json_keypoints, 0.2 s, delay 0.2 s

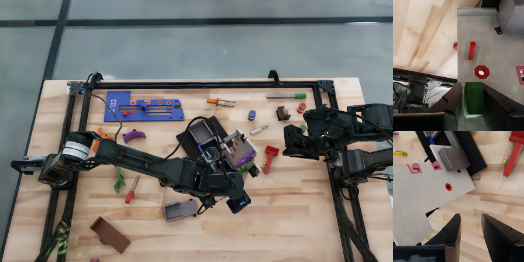R 9 -236 219, 2 58 -82, -3 -82 -58, 19. L -26 -99 142, 36 -62 -70, 86 51 0, 15. Camera -310 11 1041, 43 1 -90, 0 -100 -1
{"right": {"points": [6.9, -305.5, 316.7, 10.0, -220.3, 230.0, 8.8, -252.0, 207.5]}, "left": {"points": [-69.3, -25.5, 225.8, -11.1, -90.5, 141.6, -41.0, -108.1, 141.7]}}

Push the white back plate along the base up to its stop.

{"right": {"points": [7.0, -305.6, 316.8, 10.2, -220.0, 230.4, 8.9, -252.3, 207.5]}, "left": {"points": [-66.2, -20.6, 225.2, -10.8, -88.7, 141.7, -40.5, -105.2, 142.3]}}
